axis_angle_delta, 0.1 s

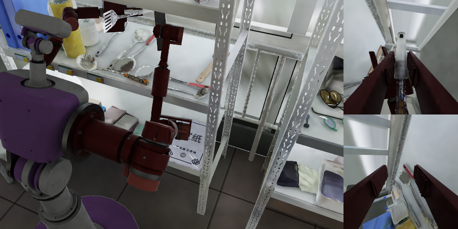R 792 -80 139, 81 31 -50, -43 -27 -86, 44. L 753 18 231, 67 -73 -13, 21 1 98, 19. Base. Head 0 46. Camera -344 -620 867, 64 28 -71, 40 -92 0

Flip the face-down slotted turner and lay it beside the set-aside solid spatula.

right position: -1.4 2.8 3.8; rotation: 0.74 -0.49 0.46 10.8; gripper: 4.4
left position: 0.0 0.0 0.0; gripper: 0.0
base: 0.0 0.0 0.0
head: 0.0 -0.1
